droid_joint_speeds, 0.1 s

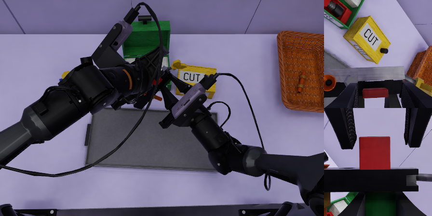R joints 44 91 -28 11 -58 -47, 327 -43 242, 81 59 -5, 49 -63 60, 26. L joints -49 91 -82 11 45 -96, 309 -7 295, 47 -41 -78, 47 -63 62, 39. Camera -4 -6 855, 39 -4 -92, -1 -100 4

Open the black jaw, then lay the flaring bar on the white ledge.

[0.00, 0.00, 0.00, 0.00, 0.00, 0.00, 0.99, 0.00, 0.01, -0.02, -0.01, 0.02, 0.01, 0.60]
